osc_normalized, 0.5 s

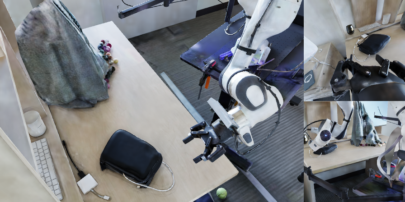R 705 147 132, 82 -36 -44, -49 -84 -22, 88. Camera 1096 345 877, -48 -45 -75, -68 73 0

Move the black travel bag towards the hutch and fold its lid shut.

[0.000, -0.003, -0.001, 0.000, 0.000, 0.000, -1.00]
